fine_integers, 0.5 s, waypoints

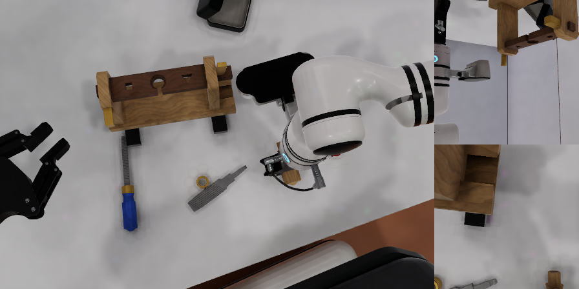R 242 -105 38, -1 1 -100, -14 -99 0, 25. L 330 150 349, 40 -91 -11, 91 41 -1, 18. Camera 163 46 923, 17 -7 -98, -41 -91 0
24159,-10526,3829,-31275,2252,200,2466,33036,15049,34934,9522,14802,-8650,1812

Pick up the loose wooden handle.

24346,-12141,3276,-30803,-5981,225,0,33037,15051,34933,9521,14806,-8643,1847
